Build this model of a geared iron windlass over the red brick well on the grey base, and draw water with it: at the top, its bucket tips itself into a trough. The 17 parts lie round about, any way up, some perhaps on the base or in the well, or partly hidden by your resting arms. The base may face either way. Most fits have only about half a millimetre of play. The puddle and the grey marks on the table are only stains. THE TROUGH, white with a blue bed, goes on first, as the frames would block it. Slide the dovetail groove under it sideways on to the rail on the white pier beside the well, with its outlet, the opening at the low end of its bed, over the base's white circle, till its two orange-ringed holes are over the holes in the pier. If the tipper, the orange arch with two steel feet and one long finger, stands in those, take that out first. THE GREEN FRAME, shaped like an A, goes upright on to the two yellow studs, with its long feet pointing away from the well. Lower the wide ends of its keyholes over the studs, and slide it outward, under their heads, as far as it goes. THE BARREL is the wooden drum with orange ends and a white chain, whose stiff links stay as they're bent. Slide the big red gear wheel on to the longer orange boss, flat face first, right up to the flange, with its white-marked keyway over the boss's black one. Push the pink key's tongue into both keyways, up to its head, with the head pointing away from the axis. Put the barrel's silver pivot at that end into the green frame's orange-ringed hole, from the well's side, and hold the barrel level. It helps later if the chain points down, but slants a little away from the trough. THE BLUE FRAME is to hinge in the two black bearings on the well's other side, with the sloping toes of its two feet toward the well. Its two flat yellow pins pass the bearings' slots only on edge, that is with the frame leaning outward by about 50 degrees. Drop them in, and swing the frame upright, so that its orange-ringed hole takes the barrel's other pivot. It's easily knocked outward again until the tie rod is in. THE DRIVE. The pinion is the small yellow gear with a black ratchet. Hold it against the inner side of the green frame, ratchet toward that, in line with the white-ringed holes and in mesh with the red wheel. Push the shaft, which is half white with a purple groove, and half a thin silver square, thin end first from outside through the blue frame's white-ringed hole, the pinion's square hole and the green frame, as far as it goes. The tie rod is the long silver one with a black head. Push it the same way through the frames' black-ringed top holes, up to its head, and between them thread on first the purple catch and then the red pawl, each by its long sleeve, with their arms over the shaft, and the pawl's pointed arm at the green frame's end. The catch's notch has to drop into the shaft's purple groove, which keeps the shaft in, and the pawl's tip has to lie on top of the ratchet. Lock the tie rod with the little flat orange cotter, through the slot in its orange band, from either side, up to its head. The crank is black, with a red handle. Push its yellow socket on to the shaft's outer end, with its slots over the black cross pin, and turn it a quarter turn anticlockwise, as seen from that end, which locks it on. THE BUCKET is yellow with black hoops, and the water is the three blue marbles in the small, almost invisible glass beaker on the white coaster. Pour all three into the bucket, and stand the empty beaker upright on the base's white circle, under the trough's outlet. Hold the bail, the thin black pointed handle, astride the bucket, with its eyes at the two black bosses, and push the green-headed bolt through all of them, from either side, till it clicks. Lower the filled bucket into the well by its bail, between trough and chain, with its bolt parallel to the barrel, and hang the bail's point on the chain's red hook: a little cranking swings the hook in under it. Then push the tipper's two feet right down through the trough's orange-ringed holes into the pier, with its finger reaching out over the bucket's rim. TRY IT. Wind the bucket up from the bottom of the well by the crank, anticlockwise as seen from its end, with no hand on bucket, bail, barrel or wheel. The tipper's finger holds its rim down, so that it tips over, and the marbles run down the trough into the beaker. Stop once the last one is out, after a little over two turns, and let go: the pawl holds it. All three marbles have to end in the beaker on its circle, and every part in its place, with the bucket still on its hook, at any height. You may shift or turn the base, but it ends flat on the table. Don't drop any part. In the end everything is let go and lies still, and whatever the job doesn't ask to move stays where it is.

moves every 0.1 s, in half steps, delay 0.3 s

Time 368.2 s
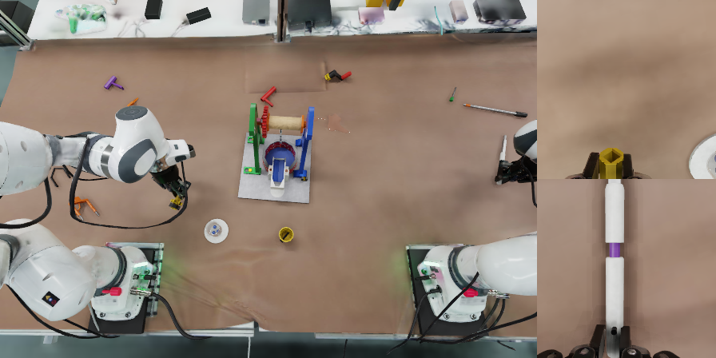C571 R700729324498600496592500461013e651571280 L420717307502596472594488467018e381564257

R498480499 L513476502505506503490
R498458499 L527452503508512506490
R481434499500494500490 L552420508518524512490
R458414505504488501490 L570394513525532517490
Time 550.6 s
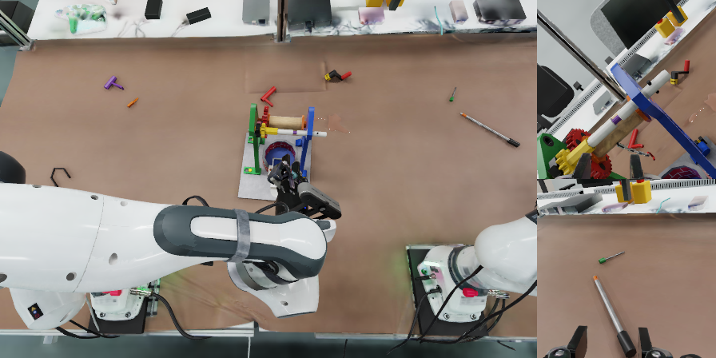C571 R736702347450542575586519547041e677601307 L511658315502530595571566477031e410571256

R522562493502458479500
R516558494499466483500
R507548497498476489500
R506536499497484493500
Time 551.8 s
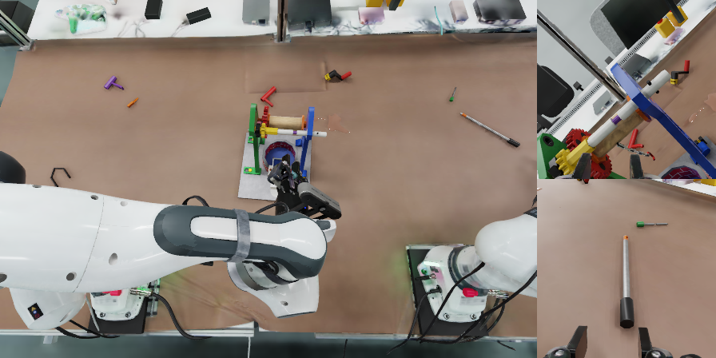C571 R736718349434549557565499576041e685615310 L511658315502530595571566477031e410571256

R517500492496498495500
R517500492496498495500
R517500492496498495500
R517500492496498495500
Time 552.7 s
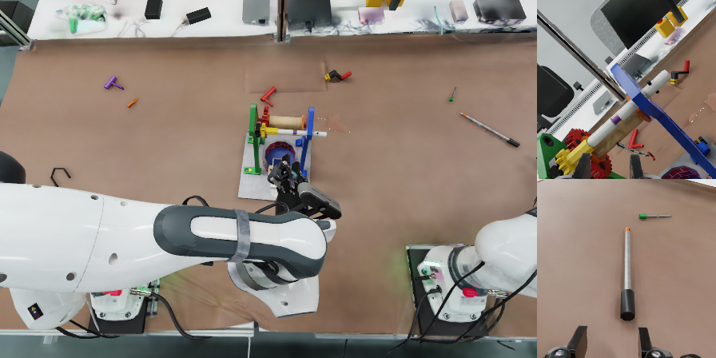C571 R736721349434551555564499577041e686615310 L511658315502530595571566477031e410571256

hold
hold
hold
hold
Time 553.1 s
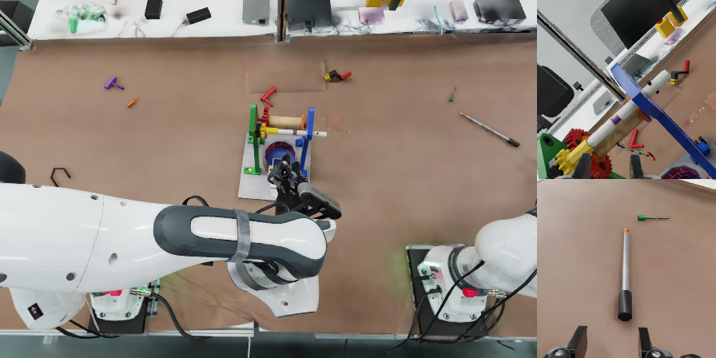C571 R737720349434552555563498577041e686614309 L511658315502530595571566477031e410571256

hold
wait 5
R500494507495500497500
R501488513491500492500
R495492518491500492500
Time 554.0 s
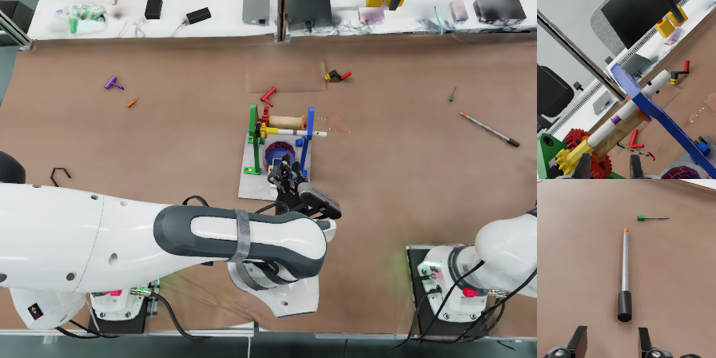C571 R737720349434552555564499577041e686614309 L511658315502530595571566477031e410571256

R486498522493500493500
R478508519496498495500
R473516511
R471522507e483490508
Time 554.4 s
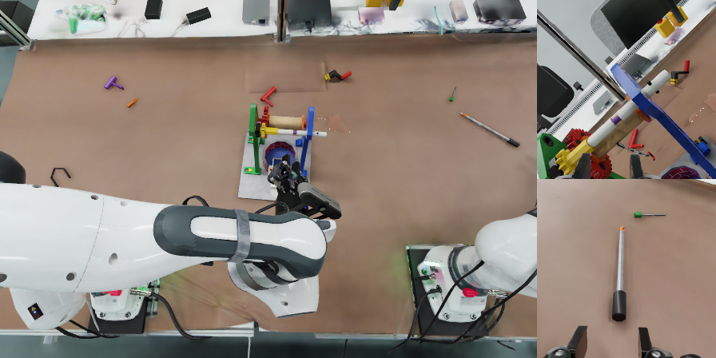C571 R738719351436554554564499577041e685612309 L511658315502530595571566477031e410571256

R473524508e485490504
R472522510
R472516510
R473514508
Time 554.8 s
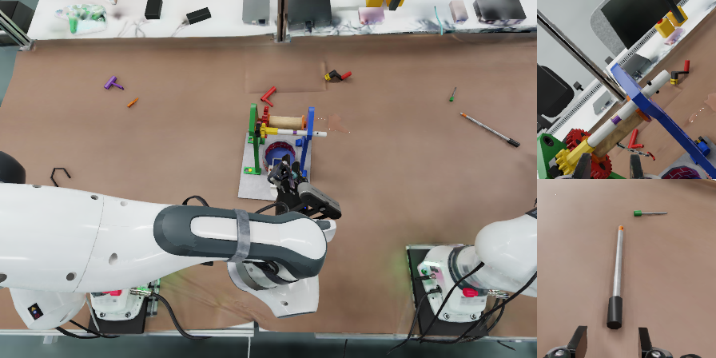C571 R736720354436556552563499578041e683612310 L511658315502530595571566477031e410571256

R473514508
R472514510
R471516512
R469516513
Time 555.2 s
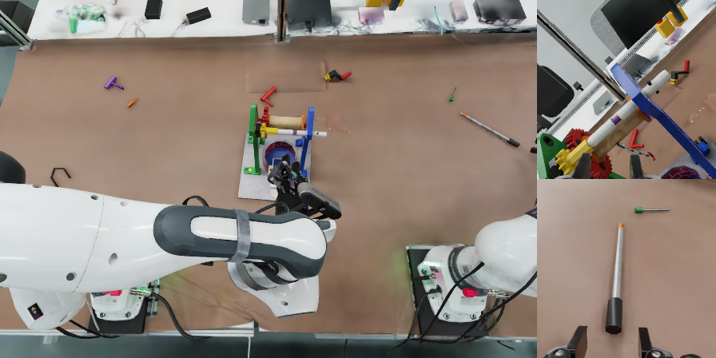C571 R734723355436556552563500578041e683612310 L511658315502530595571566477031e410571256

R471516514e482486505
R478512512e486486503
R479510510
R480508508
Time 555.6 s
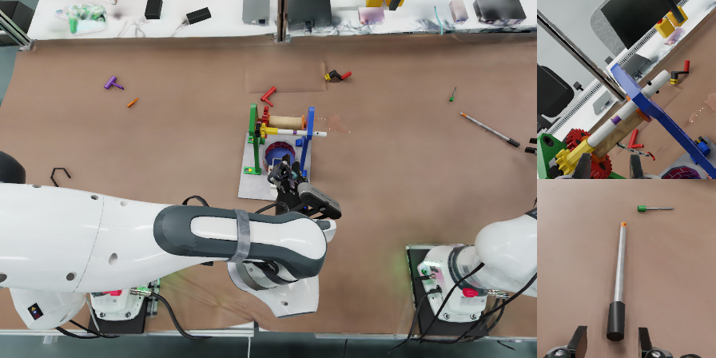C571 R731725357435556551562500578041e682612311 L511658315502530595571566477031e410571256

R483506503
R483508503
R483508503
R485506504
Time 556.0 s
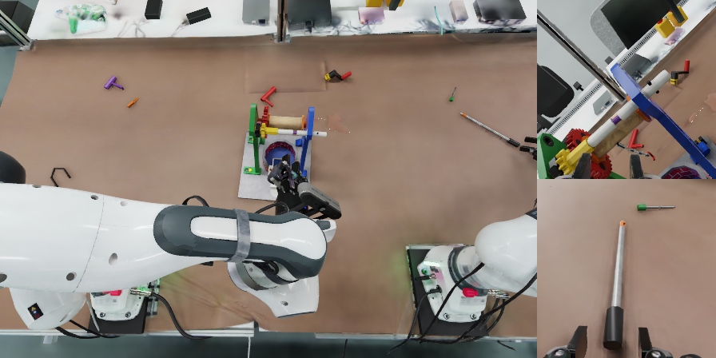C571 R729727359435557551562500578041e681611311 L511658315502530595571566477031e410571256

R486506503
R489504502
R490502501
R490502501
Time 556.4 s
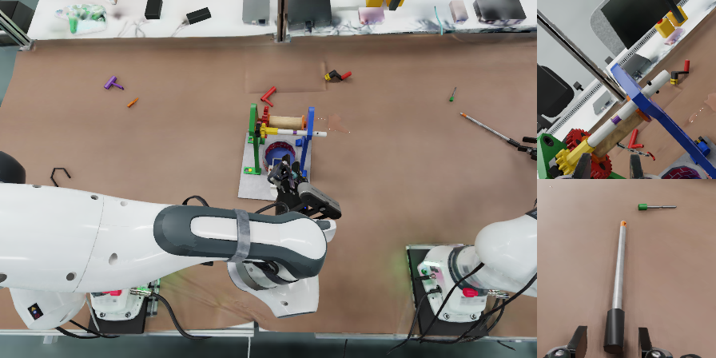C571 R728728360435556551562500578041e681611311 L511658315502530595571566477031e410571256

R490502501
R490502501
R490504501
R492502502
R494502501
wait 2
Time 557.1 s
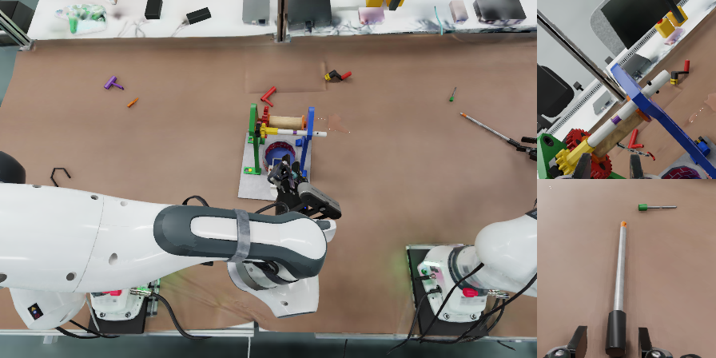C571 R727728360435556552563501578041e681611311 L511658315502530595571566477031e410571256

hold
hold
hold
hold
